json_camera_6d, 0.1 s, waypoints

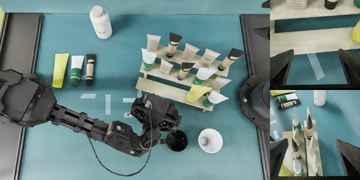R 268 -149 423, -78 -19 60, 41 -88 24, 62. L 92 34 686, 38 -57 73, 91 37 -18, 59. Camera 778, -3 -27 -96
{"right": {"position": [0.268, -0.149, 0.423], "rotation": [-0.484, -0.429, -0.763, 0.406, -0.882, 0.239], "gripper": 0.062}, "left": {"position": [0.092, 0.034, 0.686], "rotation": [0.164, -0.737, -0.656, 0.911, 0.368, -0.185], "gripper": 0.059}}

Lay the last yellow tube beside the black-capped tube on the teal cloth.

{"right": {"position": [0.268, -0.149, 0.423], "rotation": [-0.484, -0.429, -0.763, 0.404, -0.882, 0.240], "gripper": 0.062}, "left": {"position": [0.138, 0.050, 0.659], "rotation": [0.124, -0.602, -0.789, 0.886, 0.425, -0.185], "gripper": 0.060}}
